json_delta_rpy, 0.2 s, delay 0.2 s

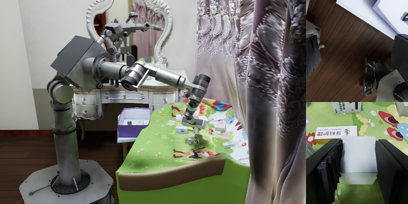R 540 -348 71, 68 41 -61, 51 -86 -1, 31. L 351 451 212, -1 0 -100, 3 -100 0, 72. Camera -655 -1512 852, 55 76 -34, 81 -58 0

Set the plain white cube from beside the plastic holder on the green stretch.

{"right": {"position": {"x": 0.8, "y": 0.6, "z": -3.2}, "grip": 0.42}}
